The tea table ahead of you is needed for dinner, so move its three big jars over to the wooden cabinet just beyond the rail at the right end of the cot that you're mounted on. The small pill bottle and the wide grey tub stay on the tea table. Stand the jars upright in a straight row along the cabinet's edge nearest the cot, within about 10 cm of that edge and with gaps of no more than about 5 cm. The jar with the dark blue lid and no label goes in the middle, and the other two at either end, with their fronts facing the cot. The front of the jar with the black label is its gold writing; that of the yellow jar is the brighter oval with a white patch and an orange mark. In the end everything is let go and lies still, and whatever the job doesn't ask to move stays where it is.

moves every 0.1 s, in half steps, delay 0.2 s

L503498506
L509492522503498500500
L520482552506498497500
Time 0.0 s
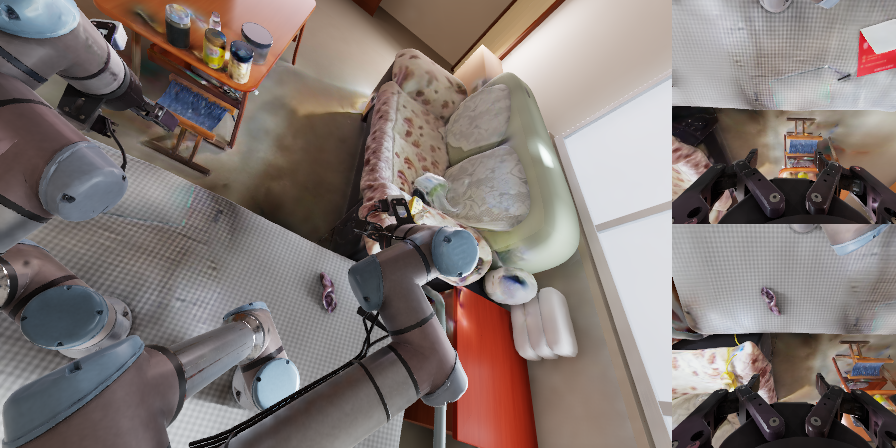C553 R591633321514587548404500528087 L455633362515588545405501530088

L533468588511496494500
L545458627515494492500
L555452667521494492500
L561452705525492491500
L563454740528490491500
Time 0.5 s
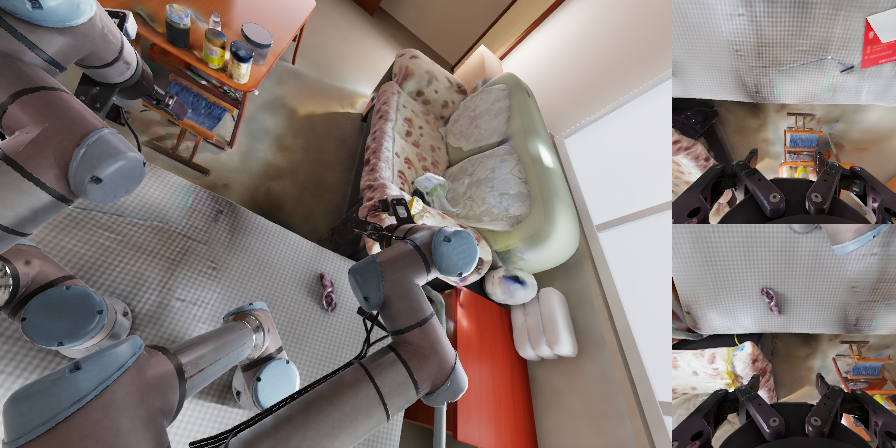C553 R591633321514587548404500528087 L458630371516586548404502528088

L547468695524492492500
L545476718527490492500
L538488744529488492500
L531502783534486490500
L522506731528488493500
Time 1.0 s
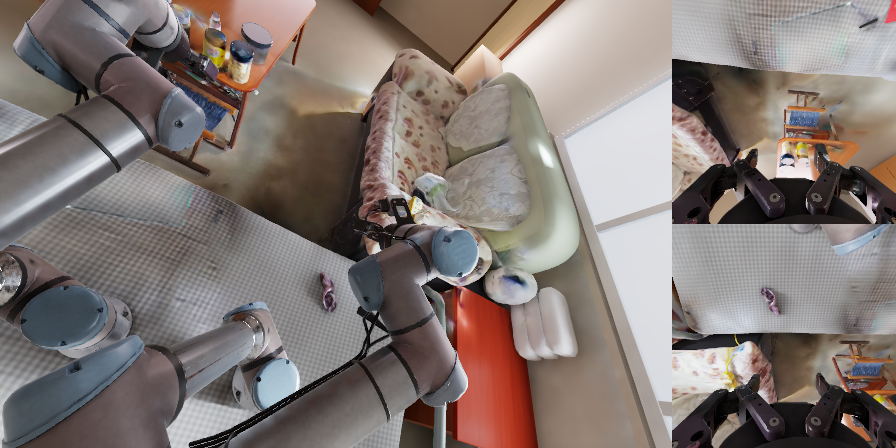C553 R591633321514587548404500528087 L467624402517578560403503524088

L510524753531488493500
L496544768532486495500
L491540714527490495500
L477562736531488496500
L459586749534486496500
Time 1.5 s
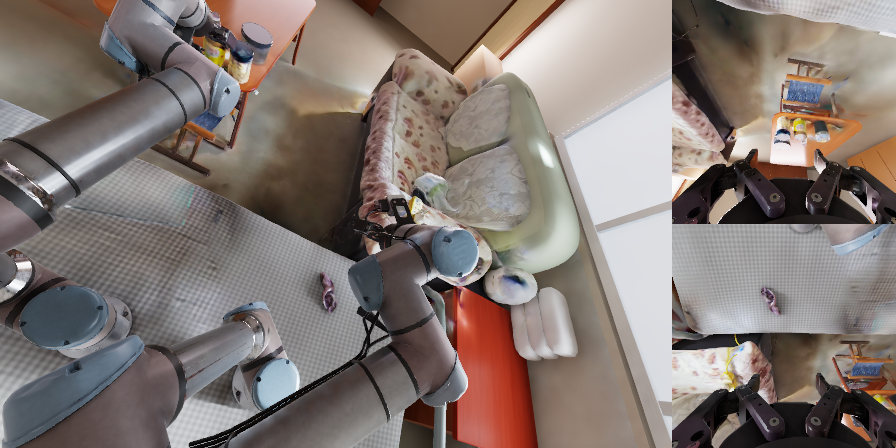C553 R591633321514587548404500528087 L470625437516568571402503519088

L463574698527488498500
L443600713530486498500
L424624713534484499500
L435604666528488499500
L417628671530486500500
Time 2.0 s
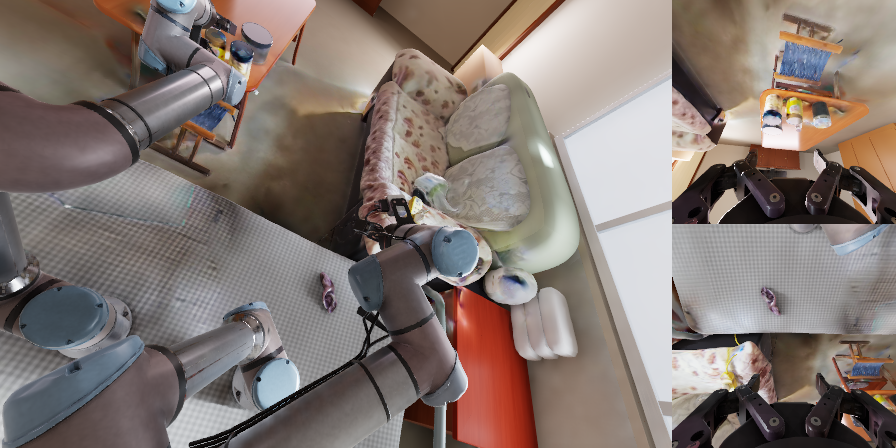C553 R591633321514587548404500528087 L465637474512555583401503512088

L402648663533486500500
L382672661534484502500
L402640622527486501500
L395648607527486501500
L393652588526486502500
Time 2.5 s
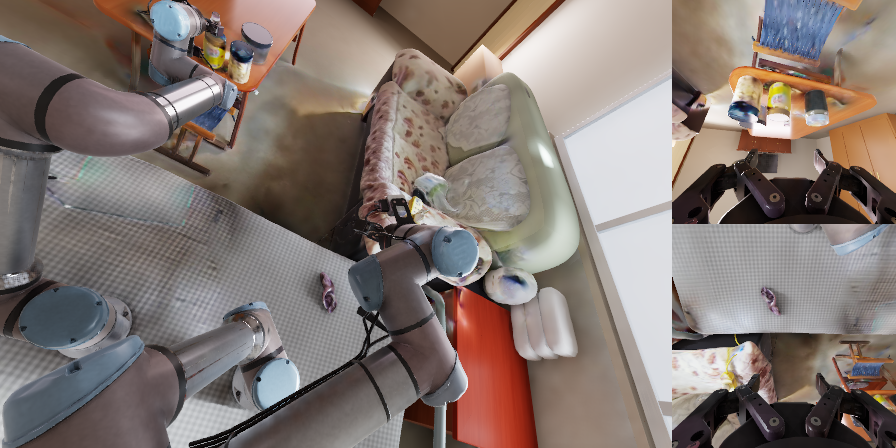C553 R591633321514587548404500528087 L454655499506542590400502506088

L385660576526486502500
L387658562524486503500
L395646544523488502500
L412622530519490504500
L436590519514494502500
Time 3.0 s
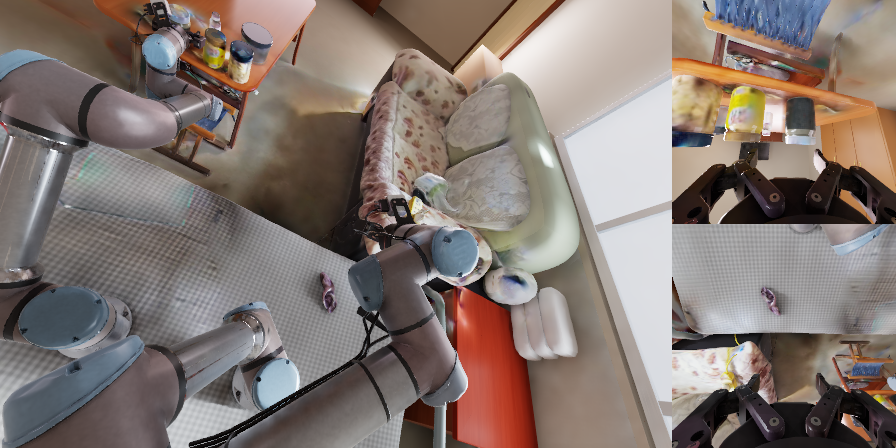C553 R591633321514587548404500528087 L436680515498528596400501498088

L458558510509496503500
L475534506504498501500
L487518502
L493508502
L497504500
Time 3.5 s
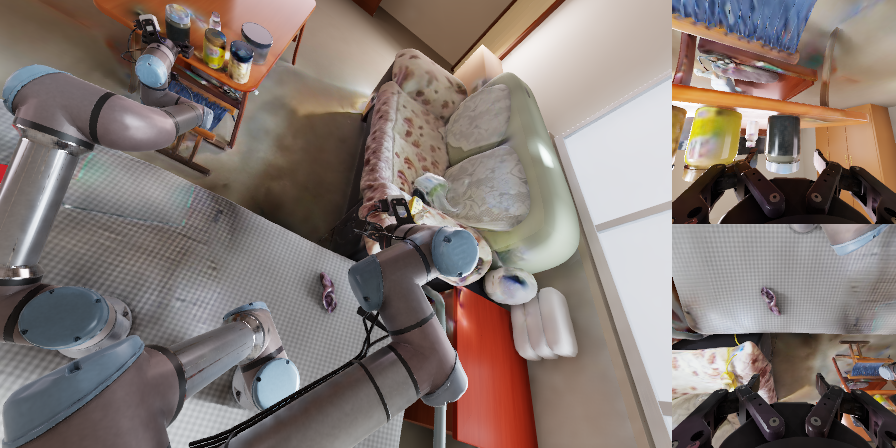C553 R591633321514587548404500528087 L427693517495522597400500495088

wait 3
L500506511
L501510523
L502514532
L503518541
L504516539
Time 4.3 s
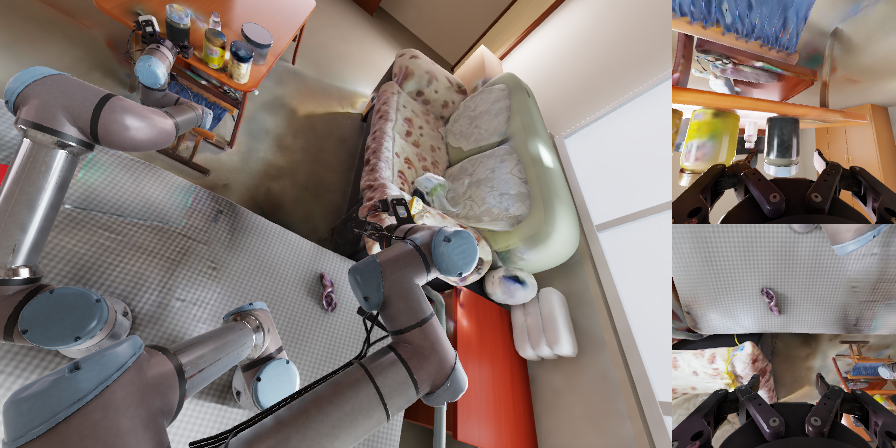C553 R591633321514587548404500528087 L427694519495521598400500495088

L503518541
L503518541
L504518542
L504518545
L504516539
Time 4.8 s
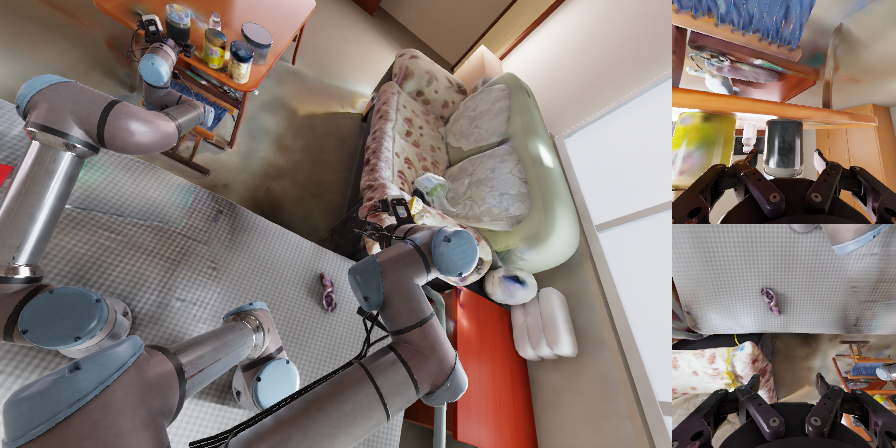C553 R591633321514587548404500528087 L427697525495521598400500495088

L501518540
L500520541
L499522542
L499522542
L498520537
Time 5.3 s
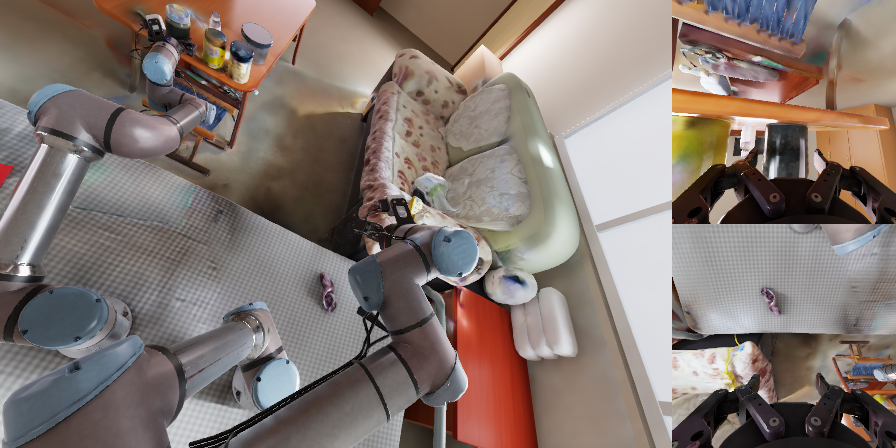C553 R591633321514587548404500528087 L428699531495521598400500495088

L498518540
L497516541
L497516544
L497512535
L498510531
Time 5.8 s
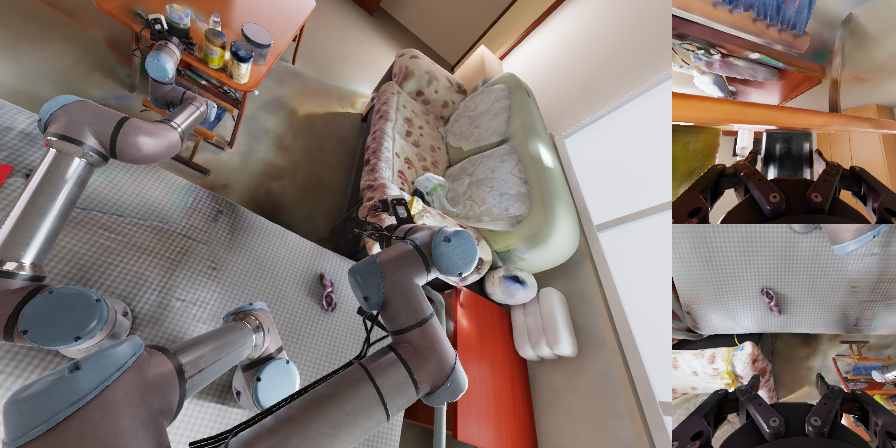C553 R591633321514587548404500528087 L427702537495521598400500495088

L498508528
L498504523
L498504520
L499502513500500500460
L500502508500500500460
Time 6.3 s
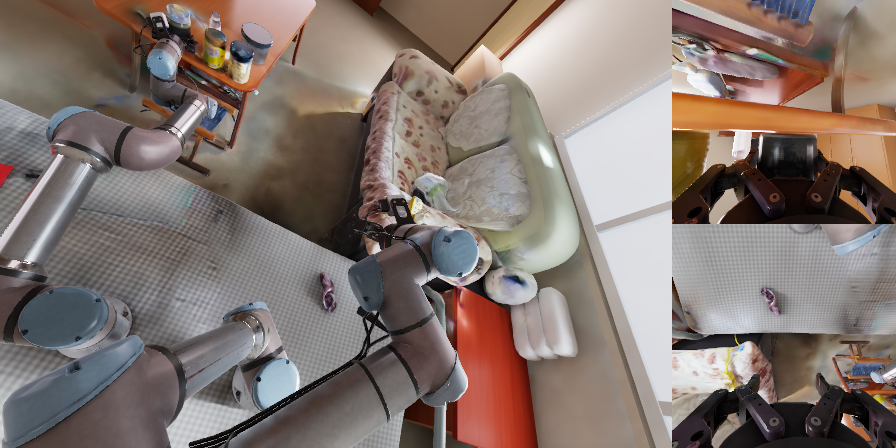C553 R591633321514587548404500528087 L427703542495521598400500495088

L500502506500500500460
L500502503
L500502500500500500460
L500502500500500500460
L500502500500500500460
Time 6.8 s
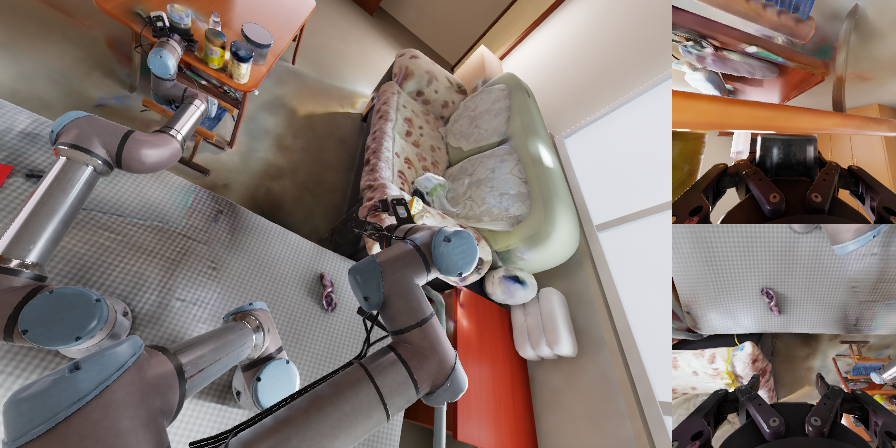C553 R591633321514587548404500528087 L427703543495521598400500495085

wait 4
L500490497
L500478497
L501478496
L501472487
L502468477
L503466467
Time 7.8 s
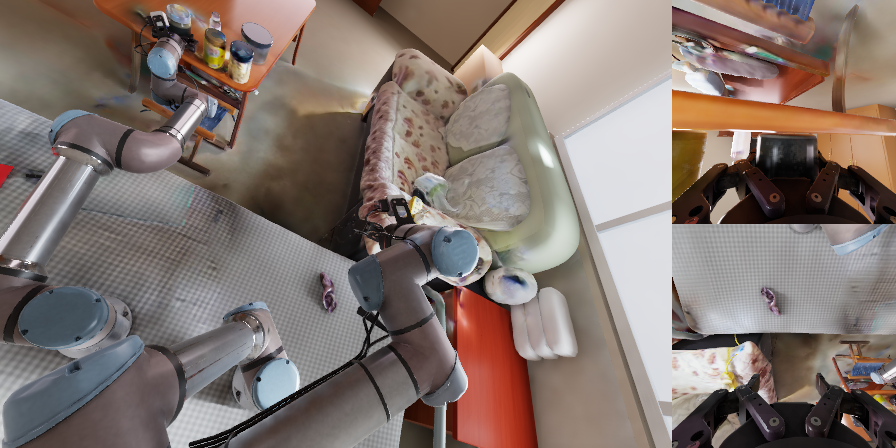C553 R591633321514587548404500528087 L427703543495522598400500495085

L503466462
L504466457
L503464456
L504464455
L503470465
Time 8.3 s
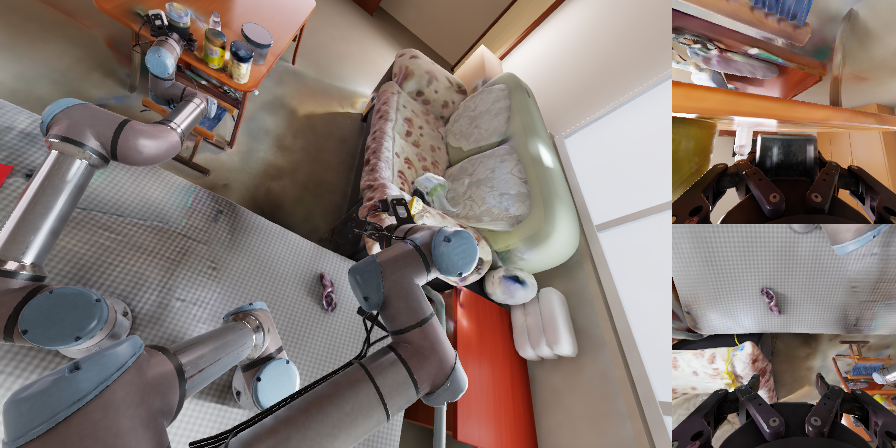C553 R591633321514587548404500528087 L427700538495522597400499495085

L503470465
L503470465
L503470462
L503468459
L504468457
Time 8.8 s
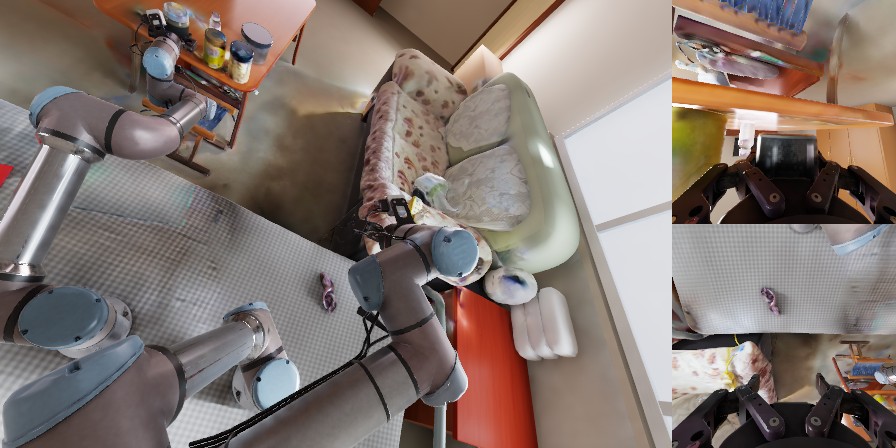C553 R591633321514587548404500528087 L427696533495522597400499495085

L504466455
L504466455
L503472465
L503472465
L503472465
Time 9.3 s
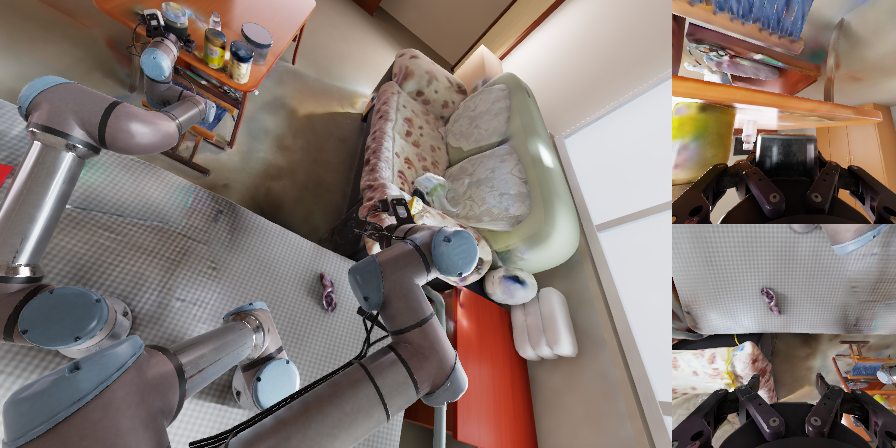C553 R591633321514587548404500528087 L428693526495522597400499495085

L503470462
L503468459
L504466457
L504466457
L504468457
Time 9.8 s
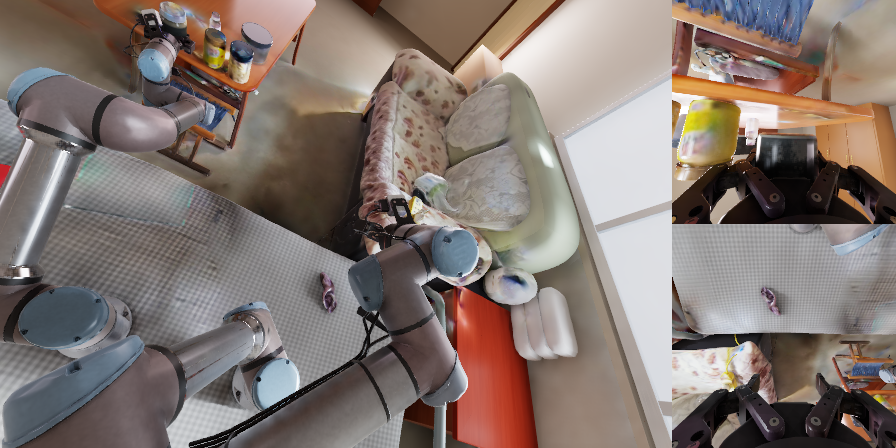C553 R591633321514587548404500528087 L428691522495522597400499495085

L503472465
L503474467
L503476470
L503476470
L502476472
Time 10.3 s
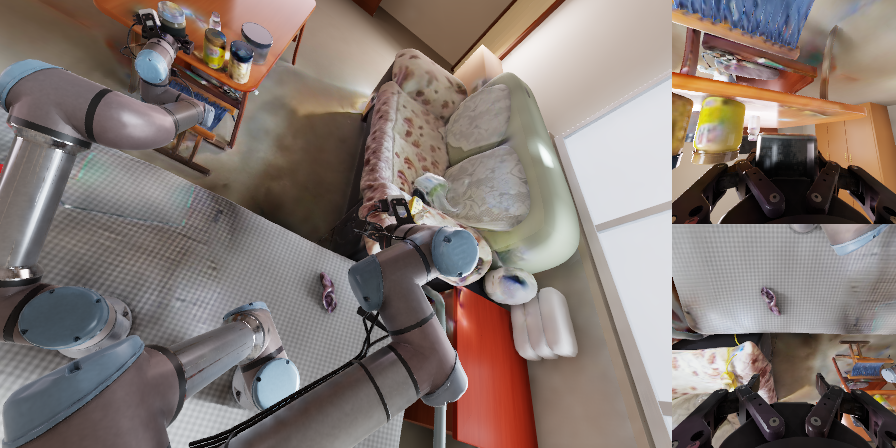C553 R591633321514587548404500528087 L428687515495522597400499495085

L502478474
L502478477
L504480479
L502480480
L502482483
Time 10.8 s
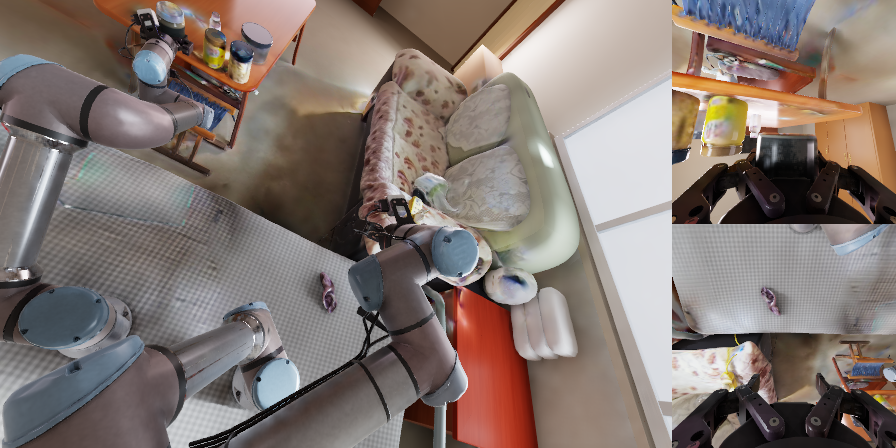C553 R591633321514587548404500528087 L428685511495522597400499495085

L502482483
L502484486
L502484486
L501486487
L502486489
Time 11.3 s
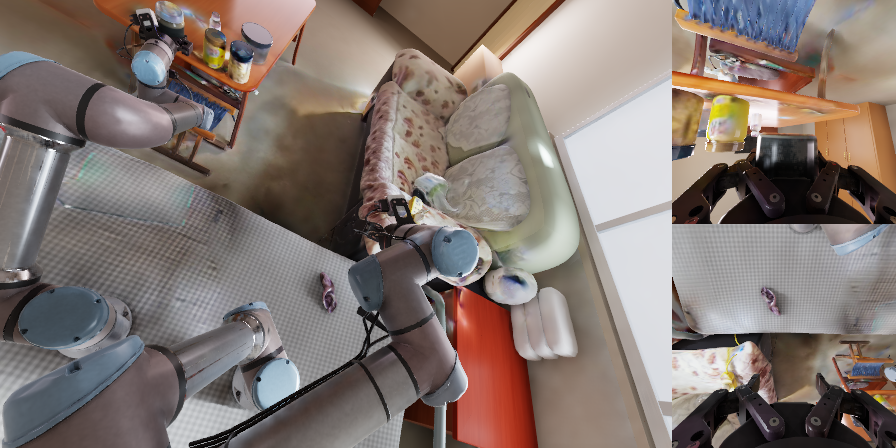C553 R591633321514587548404500528087 L429684509495522598400499495085

L501486490
L501486490
L501486490
L501486490
L503486491
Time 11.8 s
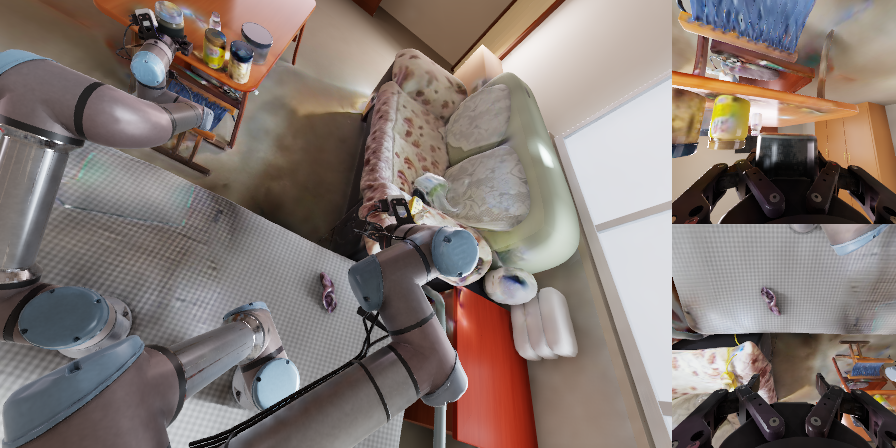C553 R591633321514587548404500528087 L429683508495522598400499495085

L503486491
L503488491
L503488491
L501488490
L501488493
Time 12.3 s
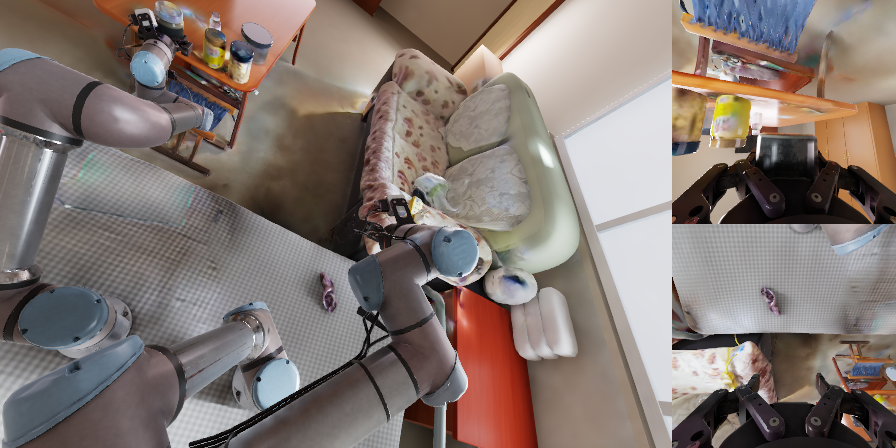C553 R591633321514587548404500528087 L429682506495522598400499495085

L501488493
L501488496
L501490496
L500490497
L501490499
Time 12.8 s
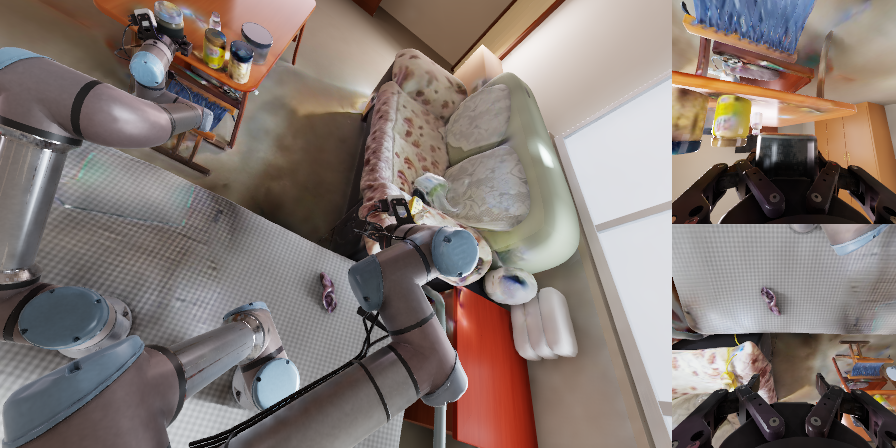C553 R591633321514587548404500528087 L429682506495522598400499495085

L501490499
L501490499
L501490499
L501490499
L501492499
L500494500
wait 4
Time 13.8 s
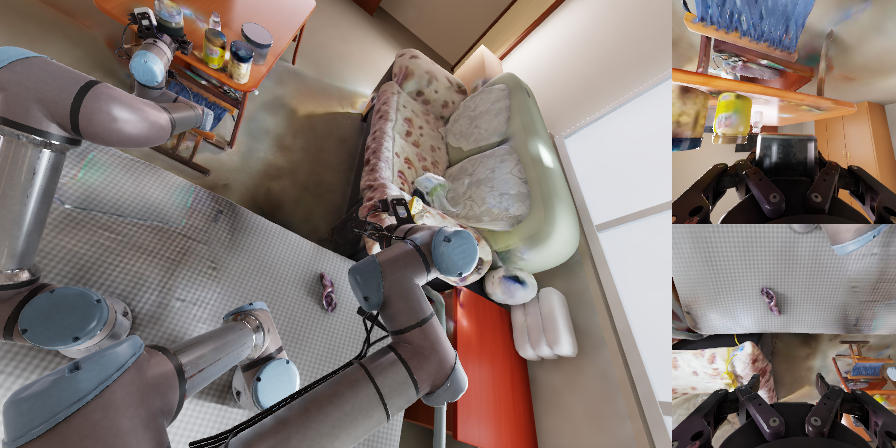C553 R591633321514587548404500528087 L429680505495521598400500495085

R501498501499498499500
R504496504497492497500
R512490508491484495500
R519486515487472491500
R528480523481460488500
R535476530477446484500
R542474540474436481500
R548476548470424480500
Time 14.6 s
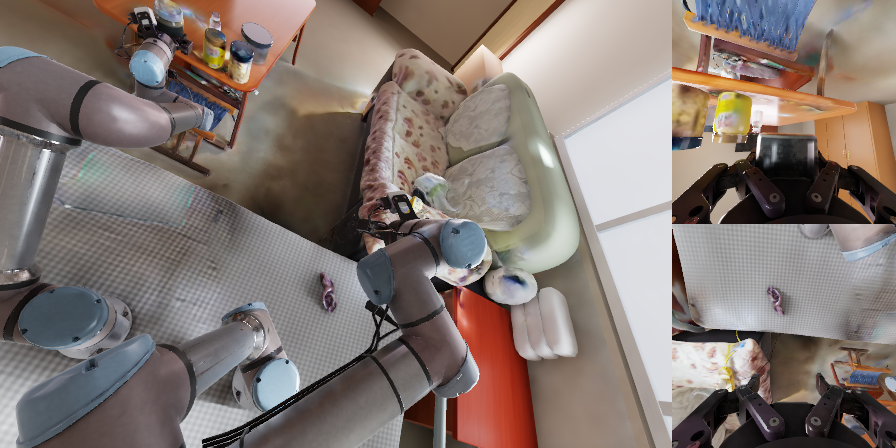C553 R593631322512589545402505518087 L429680505495521598400500495085

R553478558468416478500
R557482567465408479500
R559488574464402480500
R559494583464398480500
R560502589464396483500
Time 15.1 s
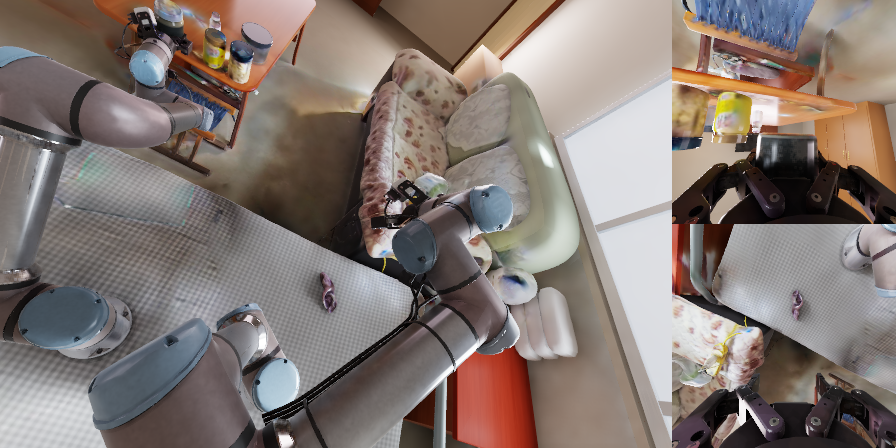C553 R601627330507594534404515477087 L429680505495521598400500495085

R557510594466394484500
R553516596466396487500
R547522596467398488500
R540528595470404491500
R534530589473410494500
